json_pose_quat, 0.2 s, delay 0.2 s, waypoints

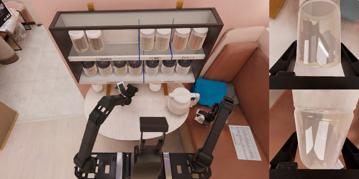R 339 -530 96, 25 -2 -97, 78 -59 21, 79. L 442 102 368, 71 10 -70, 33 -92 21, 79. Camera -173 23 1320, 57 1 -82, -1 -100 -3
{"right": {"position": [0.339, -0.530, 0.096], "rotation": [0.066, 0.884, 0.450, 0.109], "gripper": 0.079}, "left": {"position": [0.442, 0.102, 0.368], "rotation": [0.032, 0.900, 0.197, 0.387], "gripper": 0.079}}

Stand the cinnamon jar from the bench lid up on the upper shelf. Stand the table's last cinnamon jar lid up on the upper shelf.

{"right": {"position": [0.338, -0.532, 0.098], "rotation": [0.061, 0.885, 0.448, 0.110], "gripper": 0.038}, "left": {"position": [0.442, 0.104, 0.380], "rotation": [0.031, 0.901, 0.198, 0.386], "gripper": 0.039}}
